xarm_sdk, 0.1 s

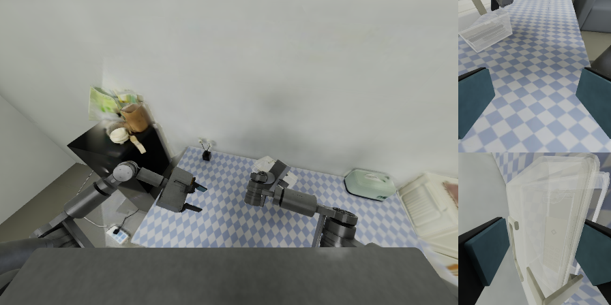R 481 -241 141, 45 -52 -72, -48 54 -69, 56. L 366 117 171, -10 -79 -60, -99 12 1, 80. Base. Camera 72 -3 764, 68 0 -73, 0 -100 -1
right.set_servo_cartesian([480.5, -240.6, 140.7, -136.5, -0.5, -138.8])
right.set_gripper_position(584)
left.set_servo_cartesian([365.5, 117.4, 170.7, 179.2, -53.1, -96.4])
left.set_gripper_position(830)
base.move(0.0, 0.0, 0.0)

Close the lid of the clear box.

right.set_servo_cartesian([475.2, -233.0, 131.4, -135.5, -0.5, -138.5])
right.set_gripper_position(603)
left.set_servo_cartesian([365.5, 117.2, 170.5, 179.2, -53.1, -96.4])
left.set_gripper_position(839)
